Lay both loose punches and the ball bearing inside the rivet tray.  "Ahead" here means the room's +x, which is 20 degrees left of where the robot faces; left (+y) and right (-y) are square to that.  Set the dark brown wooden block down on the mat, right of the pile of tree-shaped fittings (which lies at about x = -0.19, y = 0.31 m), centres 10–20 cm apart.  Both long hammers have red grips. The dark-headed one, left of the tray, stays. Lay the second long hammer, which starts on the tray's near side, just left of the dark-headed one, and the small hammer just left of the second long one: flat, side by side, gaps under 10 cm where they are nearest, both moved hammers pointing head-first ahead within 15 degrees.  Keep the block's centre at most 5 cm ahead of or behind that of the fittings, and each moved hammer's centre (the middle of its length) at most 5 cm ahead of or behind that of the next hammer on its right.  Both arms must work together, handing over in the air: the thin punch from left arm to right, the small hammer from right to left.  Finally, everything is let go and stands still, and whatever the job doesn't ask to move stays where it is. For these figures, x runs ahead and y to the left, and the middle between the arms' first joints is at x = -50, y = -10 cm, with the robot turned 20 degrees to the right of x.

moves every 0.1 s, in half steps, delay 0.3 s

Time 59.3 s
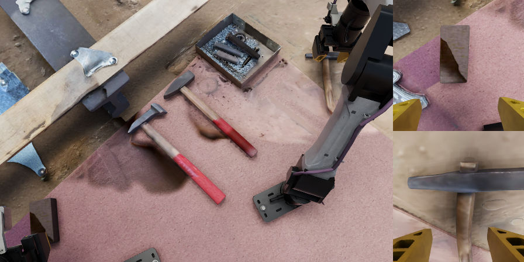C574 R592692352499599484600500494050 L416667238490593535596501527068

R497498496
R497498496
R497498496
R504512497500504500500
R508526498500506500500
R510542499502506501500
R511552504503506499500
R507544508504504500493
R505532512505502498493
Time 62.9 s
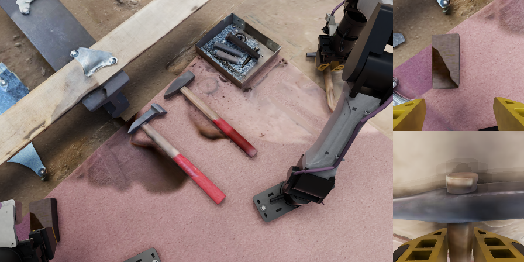C574 R593699350498598481599500489020 L421665242488592538597503523059

R342422430503492502490 L608498554516486493500
R341442427503496504490 L592496552515476497500
R347448433505498503490 L575494558517466498500
R351448439508502502490 L566486567521458503500
R352446442511502501490 L560480577528452504500
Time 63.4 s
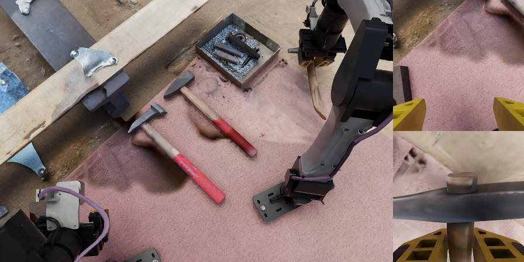C574 R569684341501598482600499497020 L453662254498587550600501503059

R350448441511504501490 L559476586532452504500
R350450436510504503490 L566468595539456504500
R354452434507506504490 L575454599546462500500
R356452433507506504490 L584446600548470497500
R356450433505506503490 L589446598548476497500
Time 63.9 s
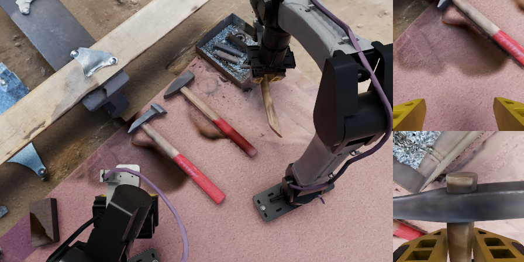C574 R541680330502599484600498504020 L472663261496586551600503502059

R365446442507508504490 L582454594543480497500
R371448452507508504490 L573460591541482496500
R398458461505510503490 L549476587535484495500
R418464466502508501490 L534490586530488496500
R446466474502508501490 L516502582527490497500
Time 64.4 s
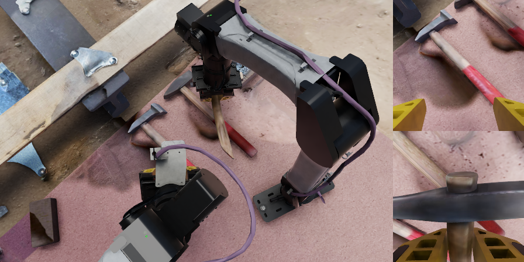C574 R510675317502599487600499510020 L491661275490578562599506509059

R461466483502506501490 L504510583523492499500
R474466485 L494516577521492500500
R479466488 L490526568515494502500
R486468492 L490524554512496502500
R492470493 L493518544511498501500
